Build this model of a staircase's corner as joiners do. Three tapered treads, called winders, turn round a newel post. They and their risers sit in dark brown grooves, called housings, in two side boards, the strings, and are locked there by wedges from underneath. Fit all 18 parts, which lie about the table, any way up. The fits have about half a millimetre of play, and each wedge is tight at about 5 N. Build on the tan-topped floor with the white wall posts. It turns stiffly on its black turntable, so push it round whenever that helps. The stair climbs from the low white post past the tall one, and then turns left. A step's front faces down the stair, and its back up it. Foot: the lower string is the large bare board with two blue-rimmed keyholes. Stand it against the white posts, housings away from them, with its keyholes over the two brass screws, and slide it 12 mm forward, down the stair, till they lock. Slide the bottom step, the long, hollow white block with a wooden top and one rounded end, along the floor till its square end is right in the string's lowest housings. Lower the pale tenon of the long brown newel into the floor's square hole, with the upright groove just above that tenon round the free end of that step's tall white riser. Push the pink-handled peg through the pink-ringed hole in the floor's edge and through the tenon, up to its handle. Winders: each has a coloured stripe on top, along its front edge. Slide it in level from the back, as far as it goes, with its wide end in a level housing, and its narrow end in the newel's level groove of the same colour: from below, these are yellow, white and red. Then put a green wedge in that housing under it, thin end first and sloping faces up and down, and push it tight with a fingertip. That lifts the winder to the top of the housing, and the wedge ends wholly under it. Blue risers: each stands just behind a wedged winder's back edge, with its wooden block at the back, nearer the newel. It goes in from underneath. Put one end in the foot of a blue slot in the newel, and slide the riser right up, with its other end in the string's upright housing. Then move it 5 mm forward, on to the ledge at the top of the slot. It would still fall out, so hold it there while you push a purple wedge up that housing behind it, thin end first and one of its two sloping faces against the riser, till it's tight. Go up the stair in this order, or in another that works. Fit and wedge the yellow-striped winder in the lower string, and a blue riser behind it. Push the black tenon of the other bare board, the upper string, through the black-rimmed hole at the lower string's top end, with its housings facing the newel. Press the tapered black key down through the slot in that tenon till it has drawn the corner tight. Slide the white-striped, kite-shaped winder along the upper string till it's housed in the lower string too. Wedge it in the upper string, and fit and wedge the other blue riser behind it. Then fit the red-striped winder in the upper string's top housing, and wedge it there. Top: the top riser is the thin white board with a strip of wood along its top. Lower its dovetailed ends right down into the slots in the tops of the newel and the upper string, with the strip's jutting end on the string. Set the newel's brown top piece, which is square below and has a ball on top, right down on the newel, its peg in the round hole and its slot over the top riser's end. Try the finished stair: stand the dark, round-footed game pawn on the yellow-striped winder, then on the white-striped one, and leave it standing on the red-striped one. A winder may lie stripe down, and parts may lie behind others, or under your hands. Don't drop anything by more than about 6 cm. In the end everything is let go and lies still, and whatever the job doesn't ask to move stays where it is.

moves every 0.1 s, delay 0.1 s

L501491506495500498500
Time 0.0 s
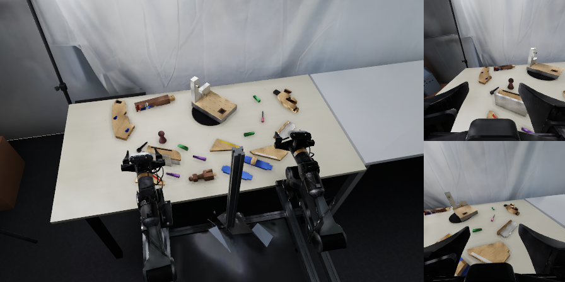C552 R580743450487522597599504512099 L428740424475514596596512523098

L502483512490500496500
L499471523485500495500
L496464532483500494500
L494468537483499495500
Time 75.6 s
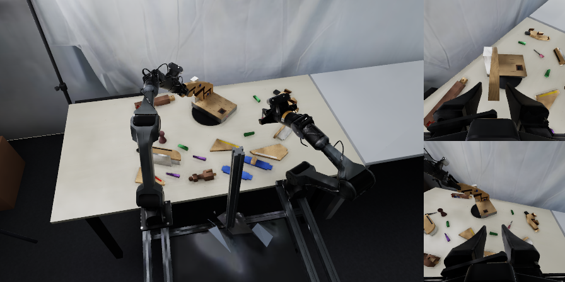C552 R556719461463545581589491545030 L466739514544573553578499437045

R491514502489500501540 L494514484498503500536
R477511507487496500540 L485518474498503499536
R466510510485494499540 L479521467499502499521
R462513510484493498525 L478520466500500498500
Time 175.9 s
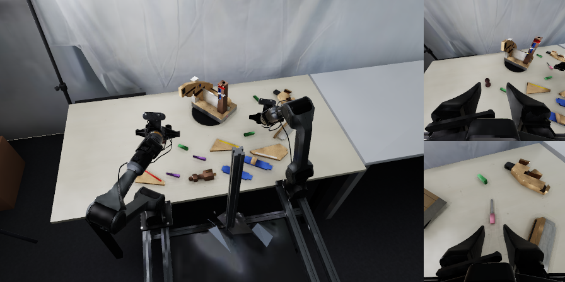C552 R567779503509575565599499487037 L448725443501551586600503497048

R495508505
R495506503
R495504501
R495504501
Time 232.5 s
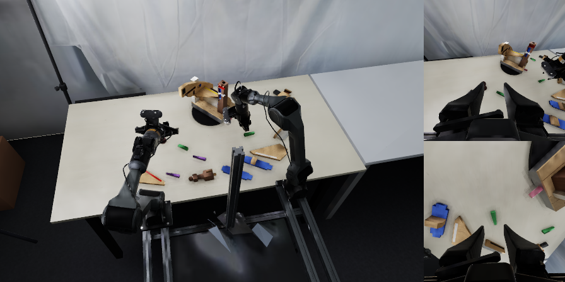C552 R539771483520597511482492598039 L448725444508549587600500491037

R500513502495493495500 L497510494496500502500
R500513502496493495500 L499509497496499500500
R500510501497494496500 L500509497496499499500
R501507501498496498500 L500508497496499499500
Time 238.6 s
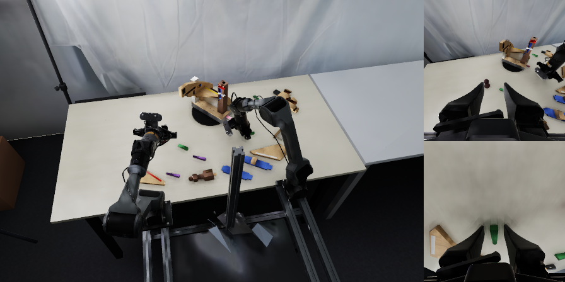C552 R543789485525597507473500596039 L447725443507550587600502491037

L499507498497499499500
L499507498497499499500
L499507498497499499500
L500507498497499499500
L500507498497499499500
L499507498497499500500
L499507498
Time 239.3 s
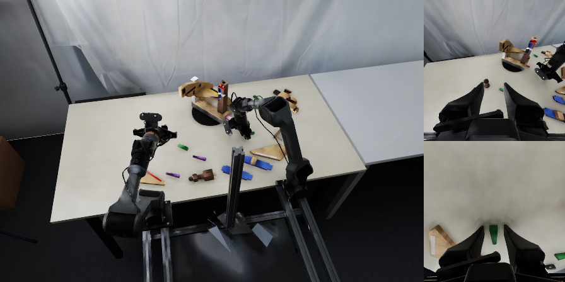C552 R543789485525597507473500596039 L447725443507550586600501491037

L500507498
L500506498
L500506498
L499506498
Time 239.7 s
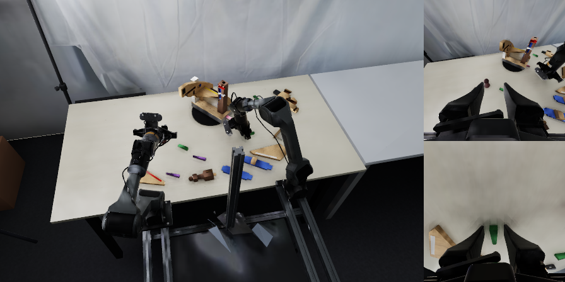C552 R543789485525597507473500596039 L447726443507550586600501491037

L500506499
R500500499500500499468 L500506499
R501500499500500499468 L499506499
R500500500500500500483 L499506499
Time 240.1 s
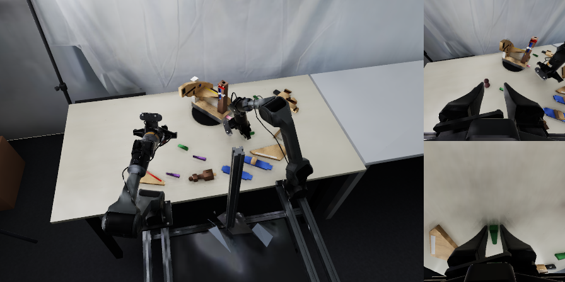C552 R543789485525596507474500596020 L447726443507550586600501491037

R499500500500500500493 L499505499
R500500500500500500493 L500506499
R500500500500500500493 L500506499
R499490499501499501490 L500506499
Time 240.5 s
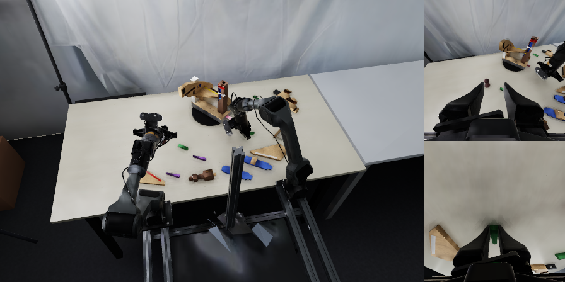C552 R543789485526596507474500596015 L447726443507550586600502491037

R498480498 L500506499
R491478492503495506490 L500506499
R485477487505491511490 L500505499
R478484480507488516490 L500506499
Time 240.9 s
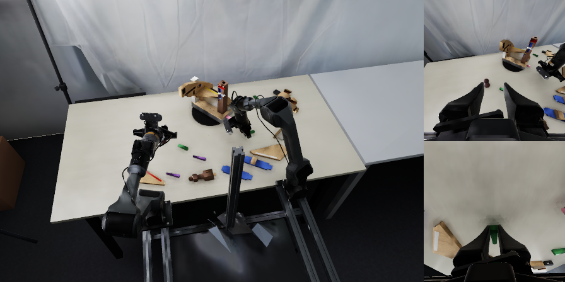C552 R542786484524597509472498596015 L447726443507550586600501491037

R473490477509486519490 L499506499
R473492475511486520490 L499505499
R474490475512486520490 L499506499
R470489484514488520490 L500506499
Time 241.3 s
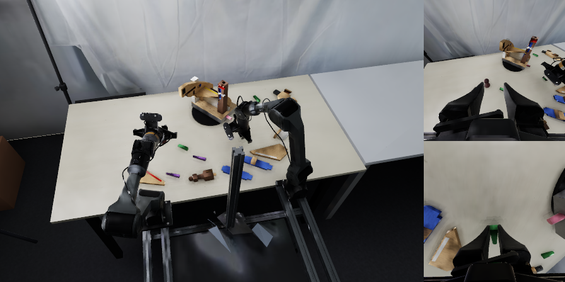C552 R536783477504598520461483590015 L447726443507550586600502491037

R464488493514488520490 L500505499
R459488506514490518490 L500505499
R456488515513492515490 L499506499
R456488519512494514490 L499506499
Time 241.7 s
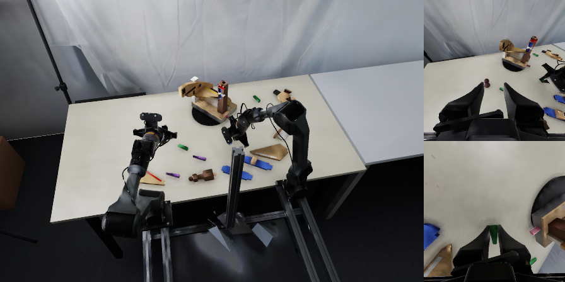C552 R526782475482593532455463581015 L447726443507550586600502491037

R468491514508496510490 L499506499
R467490515508496510490 L500506499
R463489517509495510490 L500505499
R456488521511494512490 L499506499
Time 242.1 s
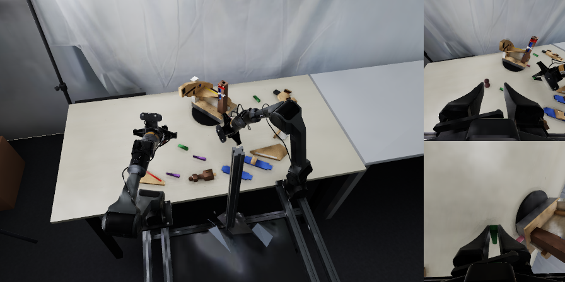C552 R514781481470587540456451575015 L447726443507550586600502491037

R465488516509495510490 L499506499
R465487516510496510490 L499505499
R463486518511496511490 L500506499
R457484521513496513490 L500506499
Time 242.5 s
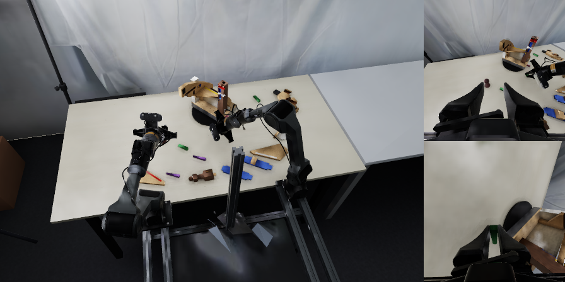C552 R505780486461581545457441568015 L447726443507550586600502491037

R468485515510497510490 L500505499
R468484515511497509490 L499505499
R465482517513498510490 L499506499
R462481519515498511490 L499506499
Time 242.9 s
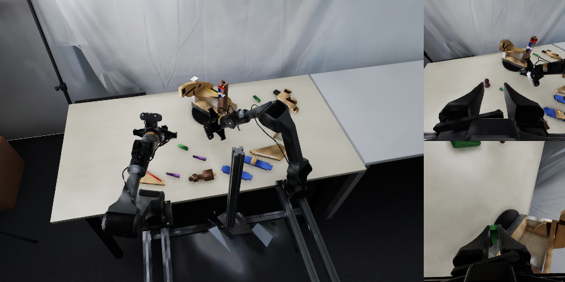C552 R493779492451570552461429559015 L447726443507550586600502491037

R460479521517499512490 L500505499
R460477523518499513490 L500506499
R467478519516499511490 L500506499
R467476519517500512490 L499506499
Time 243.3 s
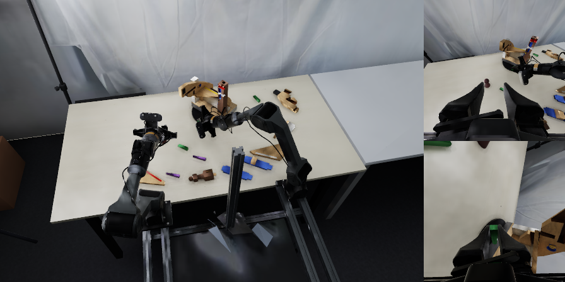C552 R481776499443555561468417545015 L447726443507550586600502491037

R464474520520501513490 L499506499
R473477514516501511490 L500506499
R475475513517502511490 L500505499
R475474514518502512490 L499506499
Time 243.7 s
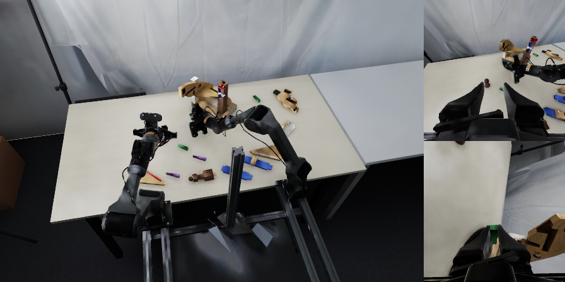C552 R473773504439540568475408532015 L447726443507550586600502491037

R480476511515502510490 L500506499
R482476510516503510490 L499506499
R483476509518504510490 L499506499
R486477507516504509490 L500506499
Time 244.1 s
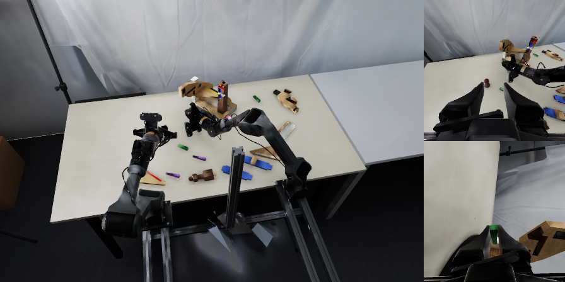C552 R466770509438521575485402515015 L447726443507550586600502491037

R491477507516505509490 L500506499
R494476509517506509490 L499506499
R498478509513505508490 L500506499
R502481508509504506490 L499506499
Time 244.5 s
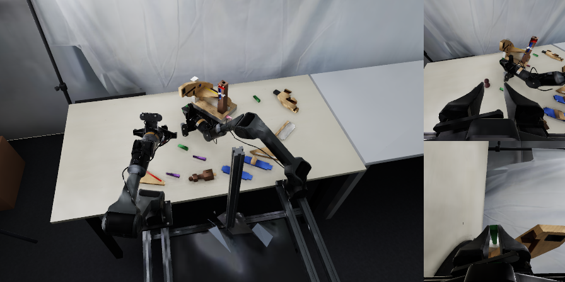C552 R464768511440507580491400502015 L447726443507550586600502491037

R503483507505502504490 L499506499
R505483508504502504490 L500506499
R506483509504502503490 L500506499
R504484506504501503490 L499505499
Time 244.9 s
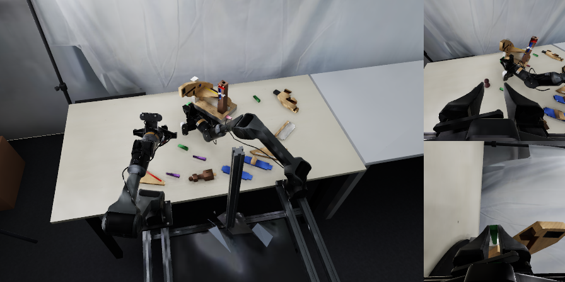C552 R466767514442503582493400498015 L447726443507550586600502491037

R501484503504500503490 L500505499
R499485501503500503490 L499506499
R498485501503500503490 L499506499
R499486501503500503490 L500506499
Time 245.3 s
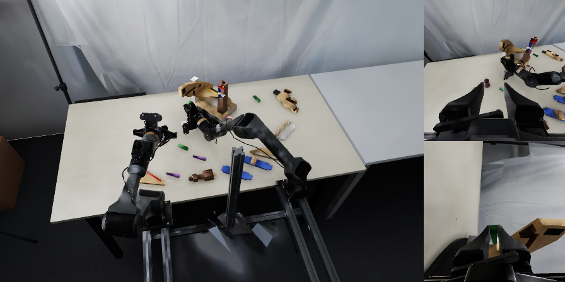C552 R466767514442502582493400497015 L447726443507550586600502491037

R499486501502500503490 L500506499
R499486500502500503490 L499505499
R499485500502500503490 L500505499
R499485500502500503490 L499506499
R499486500502500503490 L499506499
R499486500502500503490 L499506499
R499485500503500503490 L500505499
R499486500503500503490 L500505499
R499485500502500503490 L500506499
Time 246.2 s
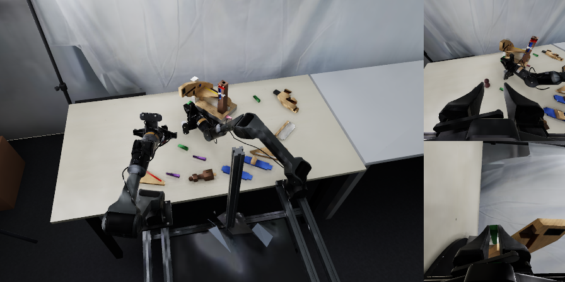C552 R466767514442502582493400497015 L447726443507550586600502491037

R499486500502500503490 L499506499
R499486500502500503490 L499506499
R499486500502500503490 L499505499
R499486501502500503490 L500505499
R499486500502500503490 L500506499
R499486500502500503490 L500506499
R499487500502500502490 L499505499
R499487501502500502490 L499506499
R499486500503500502490 L499506499
R499486500503500502490 L500505499
R499486501502500502490 L500505499
R499487501502500502490 L500506499
R499487500502500502490 L499506499
R499487500502500502490 L499506499
R499487500502500502490 L500506499
R499487500502500502490 L500505499
R499487500502500502490 L499506499
R499488500502500502490 L499506499
R499490501 L499505499
R500494500 L500506499
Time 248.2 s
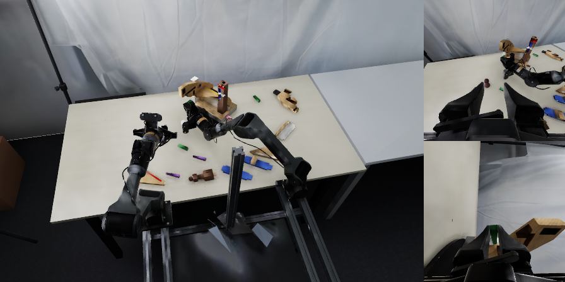C552 R466764514442500582495400496015 L447726443507550586600502491037

R500496500 L500506499
R500497500 L500506499
R500497500 L499506499
R500497500 L499506499
R500497500 L500505499
R500497500 L500505499
R500498500 L499506499
L500506499
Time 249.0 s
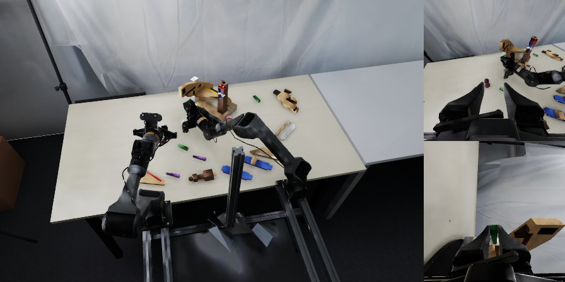C552 R466764514442499582495400496015 L447726443507550586600502491037

L500506499
L499506499
R503499502 L499505499
R505499503 L499506499
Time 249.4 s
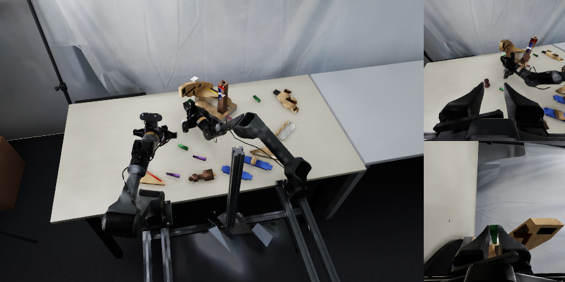C552 R466763514442499582495400495015 L447726443507550586600502491037

R505499503 L500506499
R507500503 L500505499
R508501504500500501490 L500505499
R506502503 L499506499
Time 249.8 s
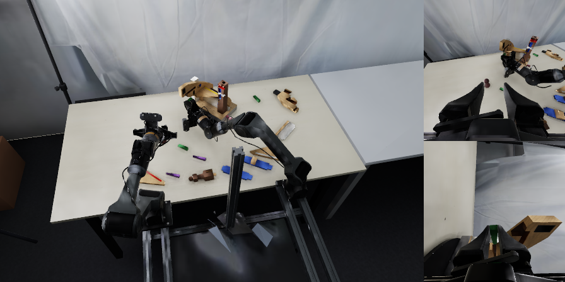C552 R467762516442498582496400494015 L447726443507550586600502491037

R504503502 L499506499
R502504500 L500505499
R502505499 L500505499
R502505499 L499506499
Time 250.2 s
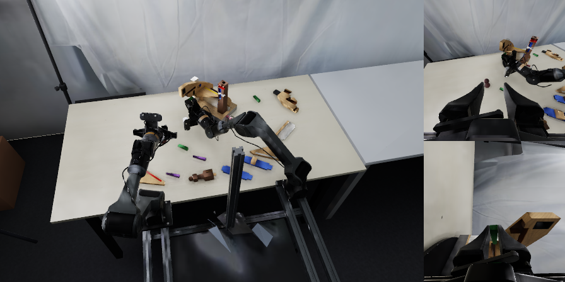C552 R468761516442497581497400494015 L447726443507550586600502491037

R502505499 L500506499
R501505500 L499506499
R501504500 L499505499
R501504500 L500505499
R501504500 L500505499
R501504500 L499506499
R501504500 L500506499
R501504500 L499506499
R501503500 L499506499
R501502500 L500505499
R500502500 L500506499
L499506499
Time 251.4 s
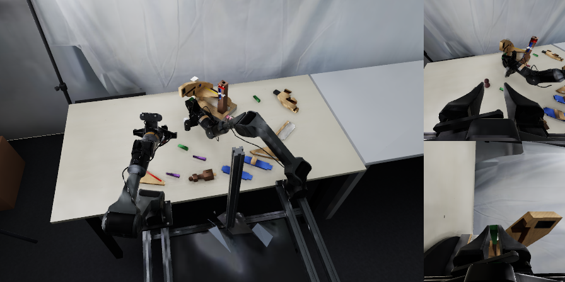C552 R468762516442497582497400494015 L447726443507550586600501491037

L500505499
L500505499
L499506499
L500506499
L500505499
L499506499
L499506499
L499506499
L500505499
R502500502 L500505499
R504500503 L500506499
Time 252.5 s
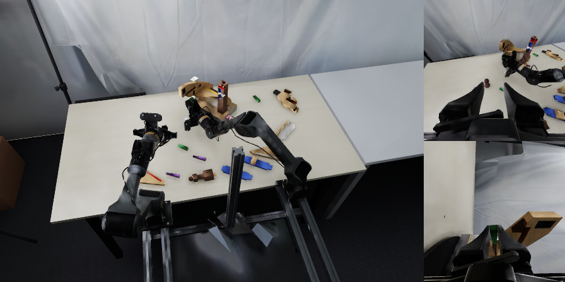C552 R468762516442497582497400494015 L447726443507550586600502491037

R505500506 L499506499
R506500507 L499506499
R505500505 L499506499
R504500505 L500506499
